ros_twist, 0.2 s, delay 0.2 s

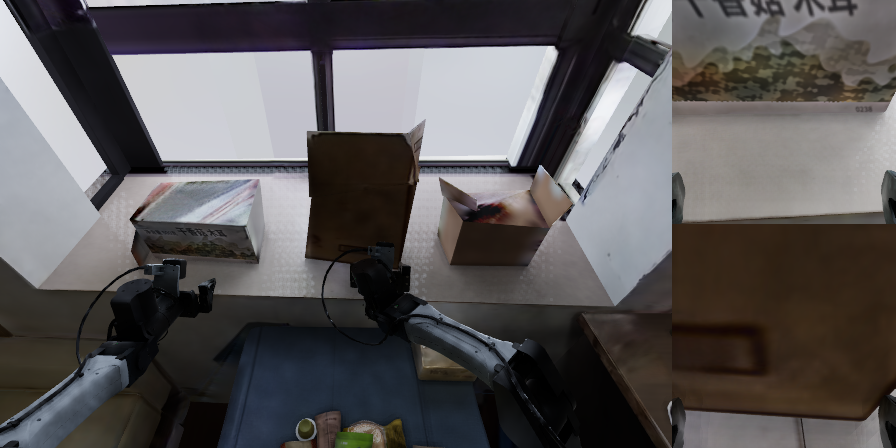R 540 -69 33, 92 -9 -37, -9 -100 4, 98. L 452 388 77, 93 -6 -36, -7 -100 0, 98. Camera -6 2 717, 71 5 -70, 4 -100 -4

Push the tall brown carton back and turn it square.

right_twist: {linear: {x: 0.000, y: 0.000, z: 0.002}, angular: {x: 0.00, y: 0.00, z: 0.00}}
right_gripper: {position: 0.098}
left_twist: {linear: {x: 0.000, y: 0.000, z: 0.000}, angular: {x: 0.00, y: 0.00, z: 0.00}}
left_gripper: {position: 0.098}
